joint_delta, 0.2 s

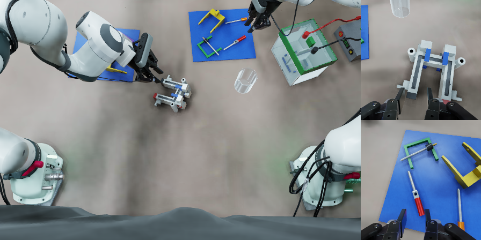R joints 2 28 16 -113 22 133 -107, 548 -283 95, -18 35 -92, 96 28 -8, 32. L joints -24 19 -21 -135 -76 150 126, 328 83 84, -20 -62 -76, -97 21 8, 38. Camera -172 1 1146, 29 0 -96, 1 -100 1

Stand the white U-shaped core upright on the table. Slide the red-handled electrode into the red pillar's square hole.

R486541507548480468420501 L505553497547506472586501
